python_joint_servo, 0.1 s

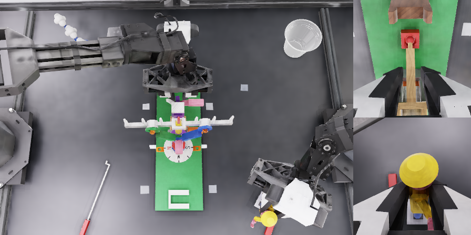R joints 11 -16 52 -125 -39 91, -156 -187 129, -58 30 -75, 49 87 -3, 18. L joints 15 30 -11 -6 73 -72, 104 -4 91, -11 -1 -99, -1 -100 1, 19. Camera -156 -7 800, 29 1 -96, -1 -100 -1
right.servo_j([0.194, -0.275, 0.912, -2.181, -0.673, 1.594])
right.gripper.move(0.018)
left.servo_j([0.264, 0.518, -0.193, -0.107, 1.268, -1.253])
left.gripper.move(0.019)

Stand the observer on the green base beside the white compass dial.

right.servo_j([0.269, -0.231, 0.866, -2.249, -0.474, 1.816])
right.gripper.move(0.000)
left.gripper.move(0.020)
